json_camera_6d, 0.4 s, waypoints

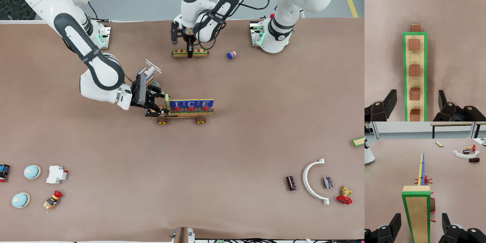R -65 -75 956, 88 16 45, 1 94 -35, 66. L 43 -395 1231, 2 34 94, -1 -94 34, 66. Camera 1038, -2 -35 -94
{"right": {"position": [-0.065, -0.075, 0.956], "rotation": [0.480, -0.316, -0.818, 0.012, 0.935, -0.354], "gripper": 0.066}, "left": {"position": [0.043, -0.395, 1.231], "rotation": [-1.000, 0.019, 0.015, -0.013, -0.939, 0.344], "gripper": 0.066}}

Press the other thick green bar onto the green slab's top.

{"right": {"position": [-0.065, -0.076, 0.956], "rotation": [0.480, -0.317, -0.818, 0.013, 0.935, -0.355], "gripper": 0.024}, "left": {"position": [0.045, -0.395, 1.228], "rotation": [-1.000, 0.019, 0.015, -0.012, -0.936, 0.351], "gripper": 0.023}}
